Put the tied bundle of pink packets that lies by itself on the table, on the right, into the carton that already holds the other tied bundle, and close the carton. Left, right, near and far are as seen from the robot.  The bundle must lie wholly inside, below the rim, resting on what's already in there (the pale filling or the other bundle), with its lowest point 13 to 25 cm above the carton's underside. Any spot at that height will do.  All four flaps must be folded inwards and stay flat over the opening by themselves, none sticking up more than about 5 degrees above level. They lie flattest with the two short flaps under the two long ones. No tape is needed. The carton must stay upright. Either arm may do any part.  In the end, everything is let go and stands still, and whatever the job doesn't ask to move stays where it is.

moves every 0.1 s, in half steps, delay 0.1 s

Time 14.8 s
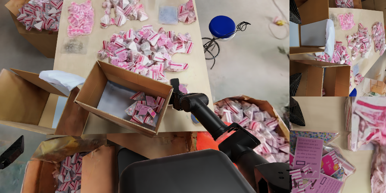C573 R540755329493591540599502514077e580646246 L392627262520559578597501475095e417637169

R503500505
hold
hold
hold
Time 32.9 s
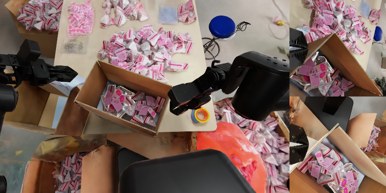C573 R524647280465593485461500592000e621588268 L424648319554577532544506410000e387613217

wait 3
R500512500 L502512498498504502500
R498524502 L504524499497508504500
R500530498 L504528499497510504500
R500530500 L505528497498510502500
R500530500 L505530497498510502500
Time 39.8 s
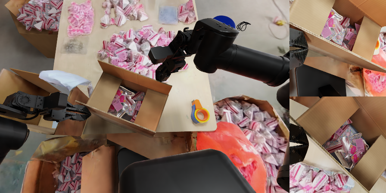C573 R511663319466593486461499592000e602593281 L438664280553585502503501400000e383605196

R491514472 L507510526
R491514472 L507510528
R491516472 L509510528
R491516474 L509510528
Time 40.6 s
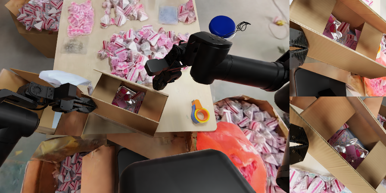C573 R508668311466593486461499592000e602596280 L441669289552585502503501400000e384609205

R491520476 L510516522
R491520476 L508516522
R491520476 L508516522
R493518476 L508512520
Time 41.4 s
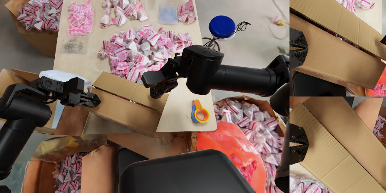C573 R506674304466593486461499592000e601600280 L443675296553585502504501400000e389617211

R496512489 L504510509
R496512489 L504510509
R496512489 L503508507
R496510491 L503508507
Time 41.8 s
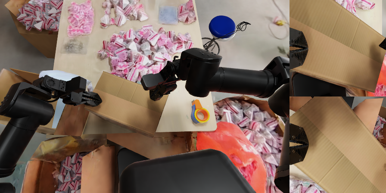C573 R505676302466593486461499592000e601601279 L444677297553585502504501400000e390619213

R496510491 L503508507
R497508493 L503506507
R497508493 L501504506
R497506495 L501504506
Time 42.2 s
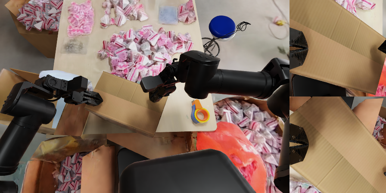C573 R505678301466593486461500592000e600602279 L444679299553585502504501400000e391620214

R497506493 L501506504
R497506495 L503504505
R499506496 L501504504
R499506496 L501504504
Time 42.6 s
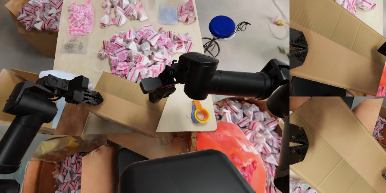C573 R504679300466593486461500592000e600602279 L445679299553585502504501400000e391620215

R499506496 L502504502
R499506496 L502502502
R497504495 L501502504
R497504495 L501504504
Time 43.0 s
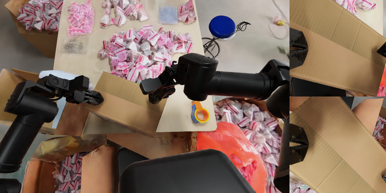C573 R504680299466593486461500592000e600603279 L445680300553585502504501400000e392621215

R497504495 L501504504
R499506496 L501504504
R499506496 L501504504
R497506495 L501504504
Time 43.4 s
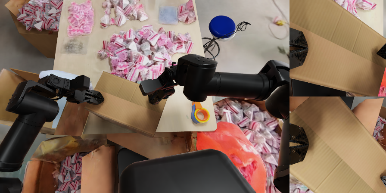C573 R504680299466593486461500592000e600603279 L445681300553585502504500400000e392621216

R496504497
hold
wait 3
R516462493498500500540 L482462509500498500540
R531422488498502500540 L464424515498498500540
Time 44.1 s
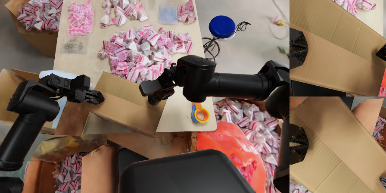C573 R505679296467593484460502592007e602601278 L445680300553585501504499400007e392620217

R540396496502502502540 L452394525502498500540
R544392493504500503540 L452388527504500501540
R529434500504500501540 L470432518504500501540
R509476506504500501540 L487474512502498500540
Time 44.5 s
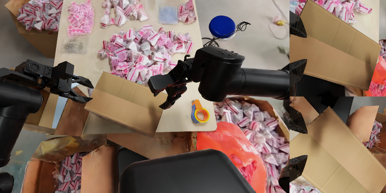C573 R512661295466593485461500592062e608595277 L436661305553585502504501400062e389615219

R502496500500500500533 L498496500500498498532
R502498500500500500521 L500496498500500498520
R502498500500500500510 L500498498500500500509
hold
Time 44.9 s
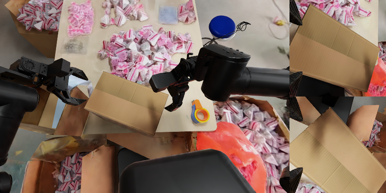C573 R512661295466593485461500592095e609594276 L436661305553585503504500400094e389614219

hold
hold
hold
hold
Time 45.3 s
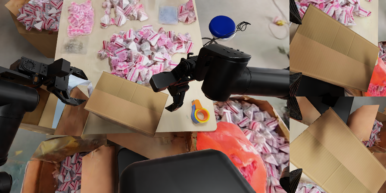C573 R512661295466593485461500592095e609594276 L436661305553585503504500400094e389614219

hold
hold
hold
hold
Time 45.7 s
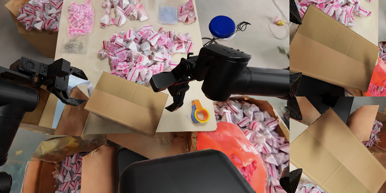C573 R512661295466593485461500592095e609594276 L436661305553585503504500400094e389614219

hold
hold
hold
hold
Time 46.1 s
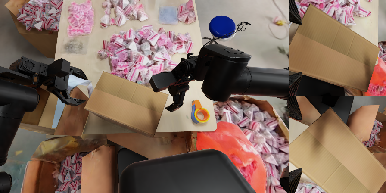C573 R512661295466593485461500592095e609594276 L436661305553585503504500400094e389614219

done
